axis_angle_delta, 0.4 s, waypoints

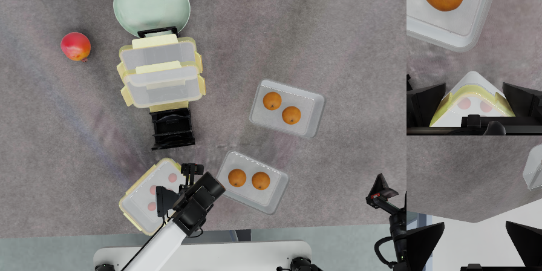R 280 -471 177, 68 -26 -68, 52 82 21, 92. L 262 27 42, 1 6 -100, -99 11 0, 92. Camera 447 -16 856, -4 0 -100, -3 -100 0

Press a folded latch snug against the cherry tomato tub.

right position: 2.0 3.2 -0.2; rotation: 0.14 -0.24 0.96 7.7
left position: 0.0 -0.6 1.2; rotation: 0.92 0.12 0.38 0.2; gripper: 9.2
